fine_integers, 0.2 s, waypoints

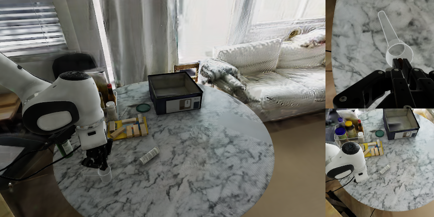R 414 -152 81, -2 1 -100, 96 28 -2, 11. Camera 230 -571 602, 65 51 -57, 60 -80 -2
41437,-15250,8090,-18770,-24897,124,1090

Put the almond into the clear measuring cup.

41558,-14762,8001,-18992,-25030,4,0
